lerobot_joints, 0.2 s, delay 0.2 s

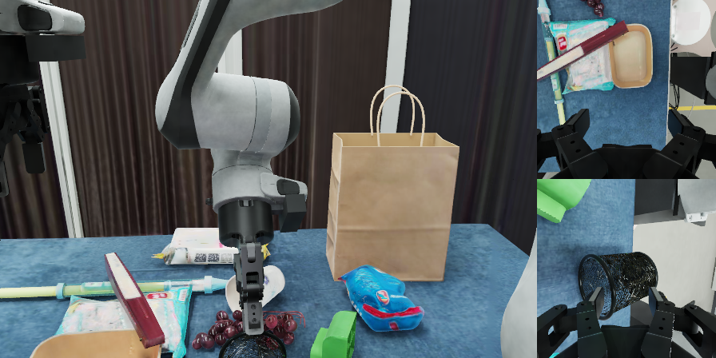R joints 31 19 -4 -125 16 103 58, 311 -22 104, -66 -6 -74, -74 -6 67, 50. L joints 0 -39 0 -154 -1 112 44, 325 244 296, -3 -1 -100, -100 -1 3, 85. Camera -186 -27 462, 95 -3 -32, -3 -100 0
{"right_j1.pos": 31.3, "right_j2.pos": 18.6, "right_j3.pos": -3.7, "right_j4.pos": -125.2, "right_j5.pos": 16.1, "right_j6.pos": 103.4, "right_j7.pos": 57.6, "right_grip.pos": 59, "left_j1.pos": -0.4, "left_j2.pos": -39.5, "left_j3.pos": -0.1, "left_j4.pos": -153.9, "left_j5.pos": -0.6, "left_j6.pos": 112.2, "left_j7.pos": 44.1, "left_grip.pos": 100}

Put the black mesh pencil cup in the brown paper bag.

{"right_j1.pos": 31.4, "right_j2.pos": 18.9, "right_j3.pos": -3.4, "right_j4.pos": -126.8, "right_j5.pos": 16.7, "right_j6.pos": 105.3, "right_j7.pos": 57.2, "right_grip.pos": 59, "left_j1.pos": -0.4, "left_j2.pos": -39.5, "left_j3.pos": -0.1, "left_j4.pos": -153.9, "left_j5.pos": -0.6, "left_j6.pos": 112.2, "left_j7.pos": 44.1, "left_grip.pos": 100}
